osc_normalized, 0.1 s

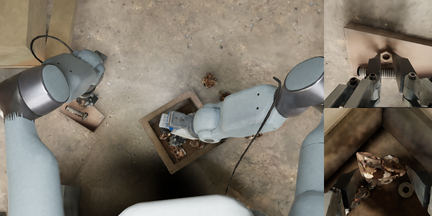R 342 -28 30, 14 34 -93, 96 -29 3, 62. L 454 246 35, -10 21 -97, -60 -79 -10, 16. Camera 107 20 1450, 21 -2 -98, -10 -99 0

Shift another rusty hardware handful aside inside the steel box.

[0.001, 0.003, -0.011, 0.000, 0.000, 0.000, 0.58, 0.000, 0.000, 0.000, 0.000, 0.000, 0.000, 1.00]
